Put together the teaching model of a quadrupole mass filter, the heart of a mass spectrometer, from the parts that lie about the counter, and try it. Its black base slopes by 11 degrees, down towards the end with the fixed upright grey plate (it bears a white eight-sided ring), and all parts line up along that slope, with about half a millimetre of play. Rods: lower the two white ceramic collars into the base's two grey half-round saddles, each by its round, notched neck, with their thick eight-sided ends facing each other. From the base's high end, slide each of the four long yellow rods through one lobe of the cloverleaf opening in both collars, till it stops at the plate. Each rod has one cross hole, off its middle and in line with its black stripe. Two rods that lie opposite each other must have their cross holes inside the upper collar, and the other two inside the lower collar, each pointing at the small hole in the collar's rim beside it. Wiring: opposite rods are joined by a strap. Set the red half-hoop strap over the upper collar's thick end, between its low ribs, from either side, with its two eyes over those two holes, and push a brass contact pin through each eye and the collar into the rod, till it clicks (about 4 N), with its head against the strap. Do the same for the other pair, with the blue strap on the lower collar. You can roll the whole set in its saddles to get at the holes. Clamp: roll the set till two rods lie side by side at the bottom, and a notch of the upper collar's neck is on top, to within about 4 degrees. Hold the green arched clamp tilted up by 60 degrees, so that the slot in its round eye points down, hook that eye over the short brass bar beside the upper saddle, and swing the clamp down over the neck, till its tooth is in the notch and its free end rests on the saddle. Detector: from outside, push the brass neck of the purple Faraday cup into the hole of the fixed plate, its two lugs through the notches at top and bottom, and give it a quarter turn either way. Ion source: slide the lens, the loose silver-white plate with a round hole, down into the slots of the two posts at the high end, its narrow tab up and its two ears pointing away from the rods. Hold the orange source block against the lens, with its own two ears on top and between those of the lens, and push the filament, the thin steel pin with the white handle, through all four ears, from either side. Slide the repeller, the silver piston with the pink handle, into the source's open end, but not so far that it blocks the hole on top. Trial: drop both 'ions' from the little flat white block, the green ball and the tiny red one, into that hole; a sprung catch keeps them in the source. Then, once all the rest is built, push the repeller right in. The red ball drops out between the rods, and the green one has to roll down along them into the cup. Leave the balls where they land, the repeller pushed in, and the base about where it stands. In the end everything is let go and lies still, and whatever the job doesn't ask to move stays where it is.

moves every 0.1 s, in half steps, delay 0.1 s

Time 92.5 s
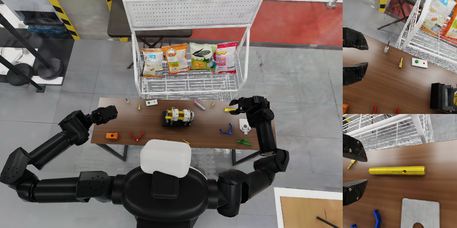C570 R592816375467592521496521402036e605743276 L416787360524583551532542415025e361702258

R484530504
R493524504
R497520505e482516509
R497520503e481516507
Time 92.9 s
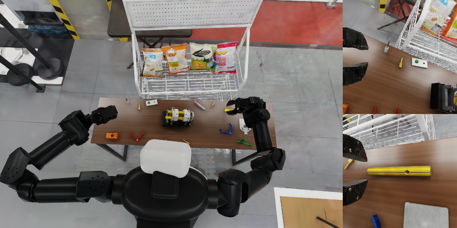C570 R589821376467592521496521402036e603745277 L416787360524583551532542415025e361702258

R498518500
R502512500
R500512502
R499514502
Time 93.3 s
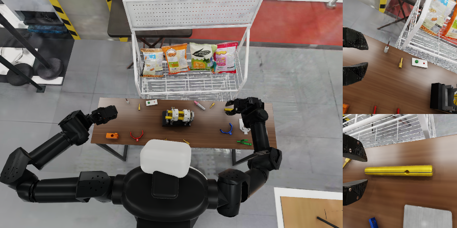C570 R588823377466592521496521402036e601747278 L416787360524583551532542415025e361702258

R499516502
R502510500500500498463
R502504500500500500463
R502502500498500500472
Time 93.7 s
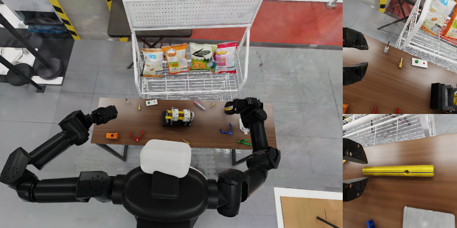C570 R587825377467592521496521402023e600747279 L416787360524583551532542415025e361702258

R502502500498500500483
R504502499500502500483
R503502497500500500483
hold
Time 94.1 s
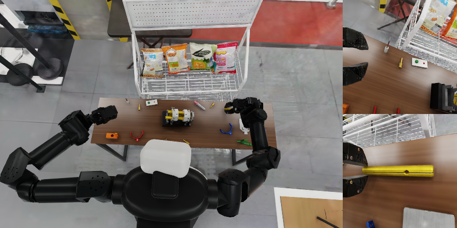C570 R587825377466592521496521402018e600747280 L416787360524583551532542415025e361702258

hold
hold
hold
hold
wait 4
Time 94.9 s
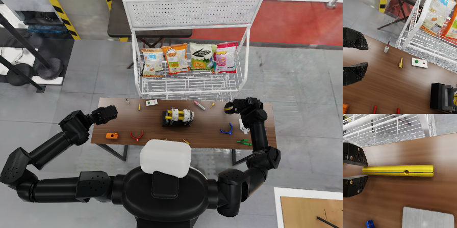C570 R588825377466592521496521402018e600747279 L416787360524583551532542415025e361702258

R498470500501502498490
R498442500503504497490
R470406505515504494490
R451394502520508491490
R421400499524506490490
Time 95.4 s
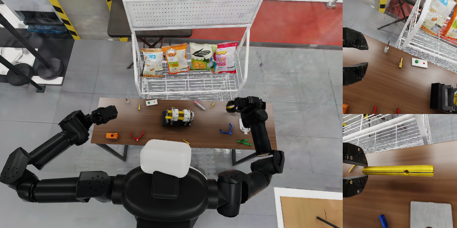C570 R587814376472592526491525404018e604746274 L416787360524583551532542415025e361702258

R406408497526506489490
R407430493523506492490
R416446494519504493490
R422458493515504494490
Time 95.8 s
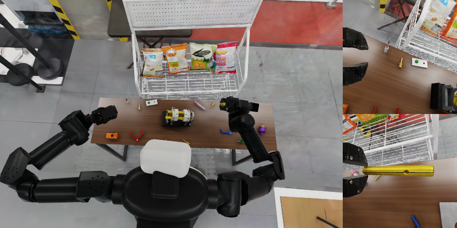C570 R573798376481589541487540409018e605749267 L416787360524583551532542415025e361702258

R441470494510502498490
R441472496510502498490
R437466497514504497490
R416464493514502497490
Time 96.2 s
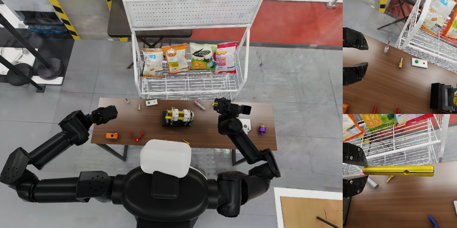C570 R562794374487587548485546413018e601752268 L416787360524583551532542415025e361702258

R441474496510500498490
R437476497508498500490
R435472498508502500490e479498538
R416470493508500500490e473496550
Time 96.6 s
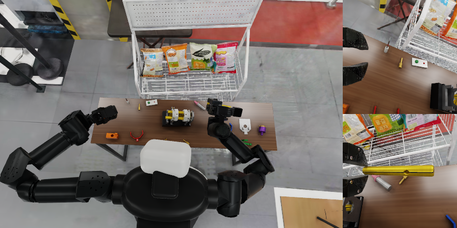C570 R551790373490584553484551416018e597754272 L416787360524583551532542415025e361702258

R443474496508500498490
R439480495
R433478494
R420478493501498504490e461490557
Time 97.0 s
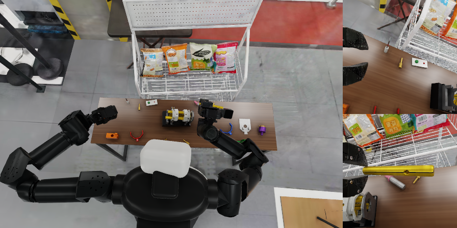C570 R536786371491583556484554417018e591754281 L416787360524583551532542415025e361702258

R448486499e478484543
R448486499499498502490
R437486495495498503490
R422482495493494506490
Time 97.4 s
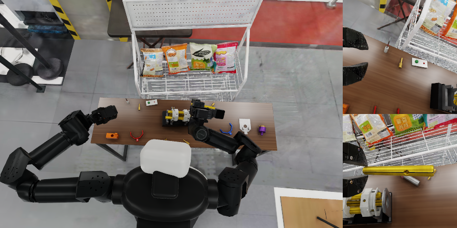C570 R526784370489584553483551416018e586752288 L416787360524583551532542415025e361702258

R451486500497496505490
R450488498495496505490
R437490495490496509490e472466546
R422482495488494509490
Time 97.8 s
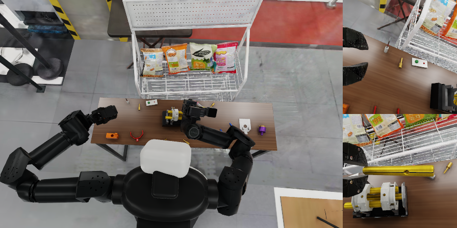C570 R514783368484587547484545412018e579750296 L416787360524583551532542415025e361702258

R451484500493496506490
R450490498492494508490
R436494493484492510490
R424490492483490513490e460482529
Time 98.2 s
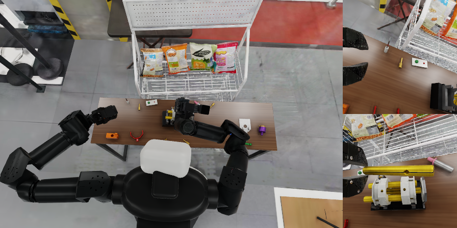C570 R500782366476590536486534407018e571746302 L416787360524583551532542415025e361702258

R455488503492496508490
R455490503490496509490
R437496495483492513490
R430494493483490513490e463488518
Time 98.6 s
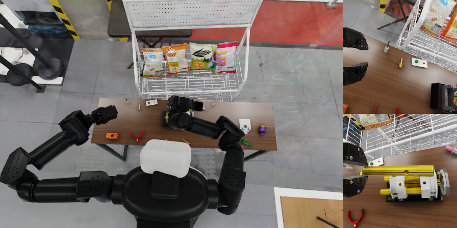C570 R491782365469591527489525404018e565744306 L416787360524583551532542415025e361702258

R434500492481492513490e465484517
R431496497481492513490
R433498496483492513490
R436506493483492513490
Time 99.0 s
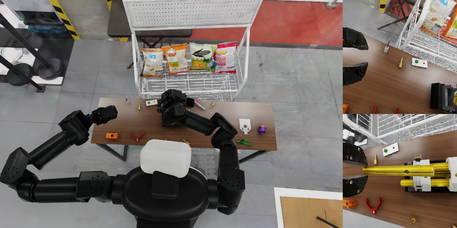C570 R477782362460591511494509401018e557743308 L416787360524583551532542415025e361702258

R438512491483492513490
R444516491484494510490e471488509
R456512497487496507490e480482511
R482512502491496506490
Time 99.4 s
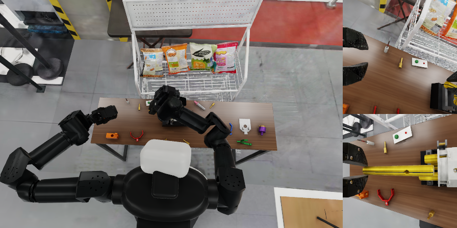C570 R465786360453588497499496400018e549743309 L416787360524583551532542415025e361702258

R494518500493496506490
R502522500493498504490
R501516498495498503490
R500514498495498505490
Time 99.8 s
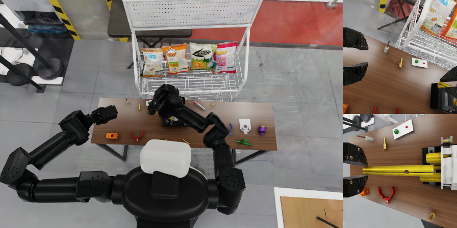C570 R464789360450586491502491400018e549743309 L416787360524583551532542415025e361702258

R499512496495498505490
R501514498
R500512500497498503490
R500508500
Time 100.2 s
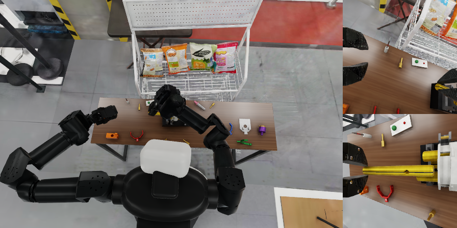C570 R464792359449585488504488401018e549744308 L416787360524583551532542415025e361702258

hold
R496498499
R496496499
R496496501
R496496501
R496496499
R496496499
R496496499
R496496499
R496496499
R496494499
R496496499
R496496499
R496496499
R496496501
R496496501
hold
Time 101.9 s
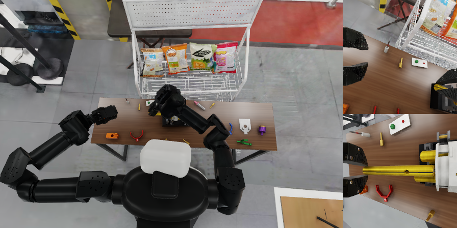C570 R464793359448584487504487401018e549744308 L416787360524583551532542415025e361702258

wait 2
R504496501
R511496503
R514496505
R513498503
R515498500
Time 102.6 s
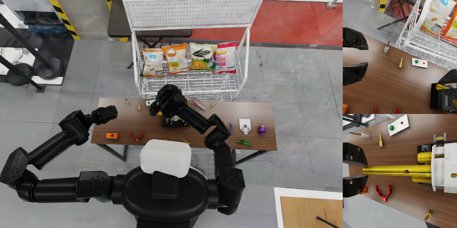C570 R466793360448584487504487401018e550744308 L416787360524583551532542415025e361702258

R513500501
R510502499
R510502498
R510502498
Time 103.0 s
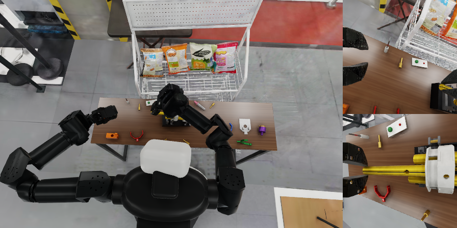C570 R468793360448584487504488401018e552745307 L416787360524583551532542415025e361702258

R505502497
R505502497
R508502498
R508502498
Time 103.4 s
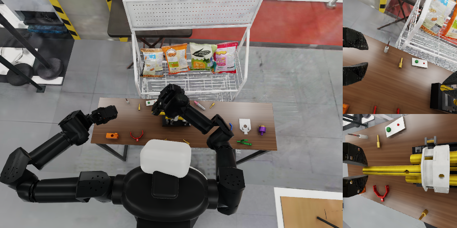C570 R469793360448584487504487401018e553745307 L416787360524583551532542415025e361702258

R510502499
R515504500
R517504502
R515502500
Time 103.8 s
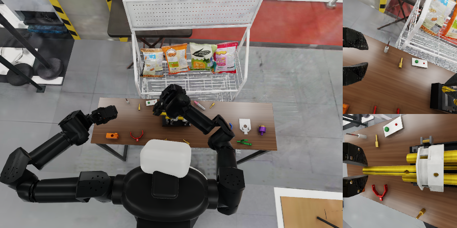C570 R471794360448584487504487401018e555745307 L416787360524583551532542415025e361702258

R513502501
R515502500
R515502500
R515502500
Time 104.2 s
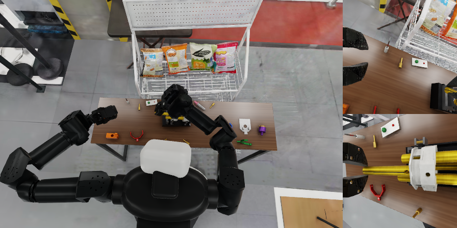C570 R474794360448584487504487401018e557746306 L416787360524583551532542415025e361702258

R515502500
R515502500
R515502500
R515502500
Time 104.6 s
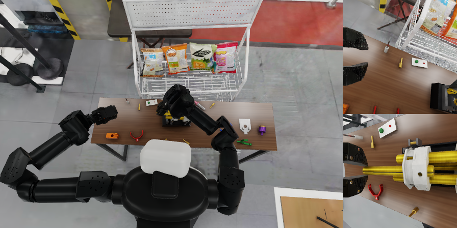C570 R476795360448584487504487401018e559746306 L416787360524583551532542415025e361702258

R515502500
R515502500
R515502500
R513502501
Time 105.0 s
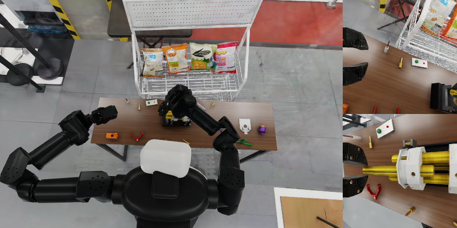C570 R479795360448584487504487401018e561747305 L416787360524583551532542415025e361702258

R513502501
R515504500
R515504500
R512502499
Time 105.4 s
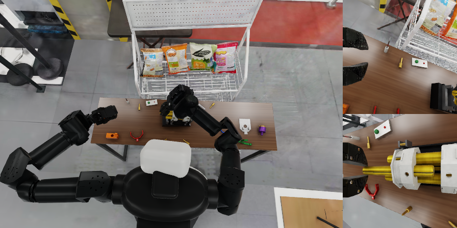C570 R481796360448584487504487401018e563747304 L416787360524583551532542415025e361702258

R510500499
R510502499
R510502499
R510502499
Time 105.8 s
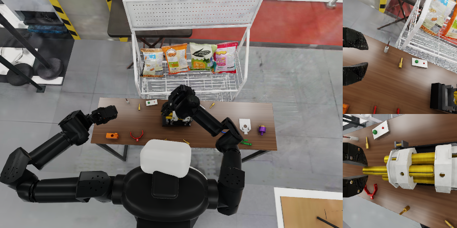C570 R483796360448584487504487401018e564747304 L416787360524583551532542415025e361702258

R508500500
R510502499
R515502500
R513502501
